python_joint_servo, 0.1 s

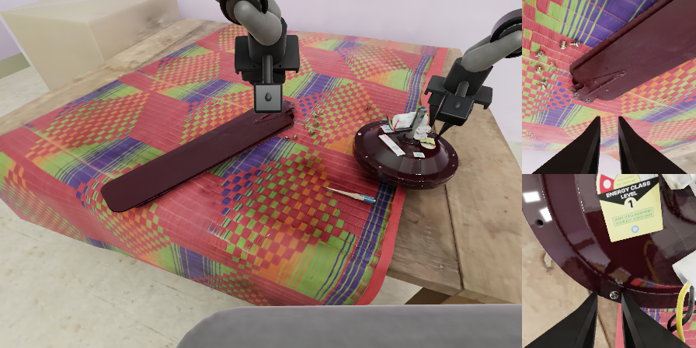R joints -81 53 -72 -66 -11 -52 -71, 513 -305 61, 1 0 -100, 55 83 1, 19. L joints -104 37 -84 -91 -27 -34 -53, 530 51 149, 45 0 -89, 0 100 0, 14. Torso joints 120. Base. Camera 66 59 384, 70 1 -71, 0 -100 -2
right.servo_j([-1.410, 0.927, -1.258, -1.152, -0.188, -0.910, -1.246])
right.gripper.move(0.019)
left.servo_j([-1.823, 0.645, -1.475, -1.583, -0.466, -0.591, -0.927])
left.gripper.move(0.014)
torso.move(0.120)
base.move(0.000, 0.000, 0.000)

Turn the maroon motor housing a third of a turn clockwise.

right.servo_j([-1.403, 0.920, -1.254, -1.141, -0.190, -0.917, -1.250])
right.gripper.move(0.020)
